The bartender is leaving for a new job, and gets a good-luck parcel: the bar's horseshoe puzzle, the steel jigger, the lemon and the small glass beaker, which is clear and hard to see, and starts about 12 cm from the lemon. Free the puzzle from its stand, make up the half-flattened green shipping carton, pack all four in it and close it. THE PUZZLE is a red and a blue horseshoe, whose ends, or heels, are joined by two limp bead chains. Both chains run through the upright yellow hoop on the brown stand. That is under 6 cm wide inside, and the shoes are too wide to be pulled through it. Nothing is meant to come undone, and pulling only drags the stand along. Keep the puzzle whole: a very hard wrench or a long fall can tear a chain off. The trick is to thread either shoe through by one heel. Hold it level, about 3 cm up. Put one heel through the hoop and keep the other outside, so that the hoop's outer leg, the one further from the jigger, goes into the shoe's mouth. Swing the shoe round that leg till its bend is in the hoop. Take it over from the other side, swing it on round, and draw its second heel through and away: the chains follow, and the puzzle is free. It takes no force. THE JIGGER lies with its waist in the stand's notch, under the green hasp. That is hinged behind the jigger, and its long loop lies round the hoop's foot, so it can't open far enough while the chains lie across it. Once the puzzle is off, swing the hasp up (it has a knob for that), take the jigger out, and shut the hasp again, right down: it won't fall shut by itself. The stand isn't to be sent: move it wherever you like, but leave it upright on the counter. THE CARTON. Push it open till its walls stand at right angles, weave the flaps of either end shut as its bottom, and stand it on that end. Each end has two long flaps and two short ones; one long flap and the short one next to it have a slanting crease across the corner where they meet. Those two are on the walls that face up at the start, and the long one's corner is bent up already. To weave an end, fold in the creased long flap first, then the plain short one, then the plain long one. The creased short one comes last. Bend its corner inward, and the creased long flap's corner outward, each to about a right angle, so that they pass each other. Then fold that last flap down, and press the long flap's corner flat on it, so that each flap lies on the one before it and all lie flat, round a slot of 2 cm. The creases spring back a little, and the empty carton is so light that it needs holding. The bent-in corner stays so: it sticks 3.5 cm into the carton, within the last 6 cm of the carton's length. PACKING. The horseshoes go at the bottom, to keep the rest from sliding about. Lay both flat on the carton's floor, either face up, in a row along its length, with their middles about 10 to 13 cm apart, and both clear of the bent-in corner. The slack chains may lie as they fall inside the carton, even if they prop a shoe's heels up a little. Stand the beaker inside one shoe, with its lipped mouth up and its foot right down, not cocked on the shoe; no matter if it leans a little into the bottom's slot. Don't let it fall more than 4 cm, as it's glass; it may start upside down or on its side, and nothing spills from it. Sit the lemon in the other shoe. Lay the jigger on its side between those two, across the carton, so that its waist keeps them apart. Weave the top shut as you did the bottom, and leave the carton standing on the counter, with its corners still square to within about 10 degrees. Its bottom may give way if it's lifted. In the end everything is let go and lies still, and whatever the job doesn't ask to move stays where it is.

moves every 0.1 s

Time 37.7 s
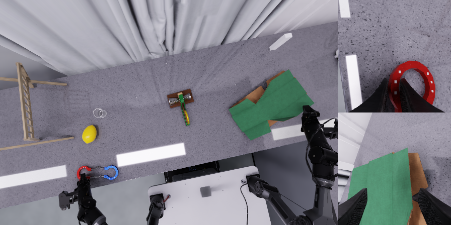C586 R658680263526560576541565435071 L385715179447581526505472596016

L486500507505497504490
L488499506505497503490
L492499504504498502490
L495499502502499502490
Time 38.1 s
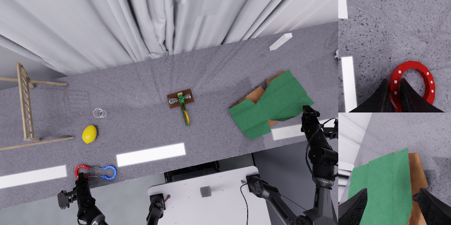C586 R658680263526560576541565435071 L382715180445579528503468595016

L497498501
L499498500
L500498500
L500498500
L500498499
L499498499
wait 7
L500499500500500500519
